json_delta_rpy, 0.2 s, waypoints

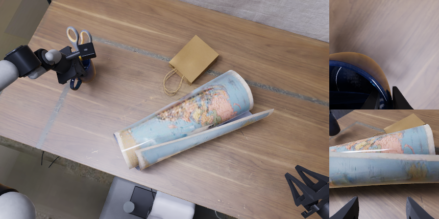R 310 -374 244, 59 77 -26, 71 -64 -28, 38. L 451 289 128, 21 -33 -92, -82 -57 2, 10. Camera 169 -71 966, 28 8 -96, 29 -96 0

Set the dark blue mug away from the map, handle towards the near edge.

{"right": {"position": {"x": -0.1, "y": -0.1, "z": 0.0}, "rotation": {"roll": 0.0, "pitch": 0.0, "yaw": 0.1}, "grip": 0.44}, "left": {"position": {"x": -1.2, "y": 5.7, "z": -30.4}, "rotation": {"roll": 0.7, "pitch": 0.4, "yaw": 1.0}, "grip": 0.00}}
